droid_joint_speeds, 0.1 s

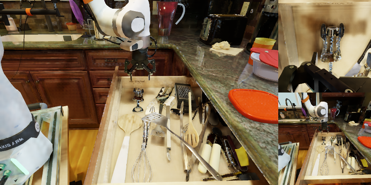R joints 10 12 14 -136 -8 148 143, 466 216 -62, 2 0 -100, 92 -39 2, 86. Camera 217 -395 289, 31 78 -54, 93 -37 0

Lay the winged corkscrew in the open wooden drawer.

[0.05, -0.33, -0.04, 0.08, 0.13, -0.39, -0.11, 0.00]
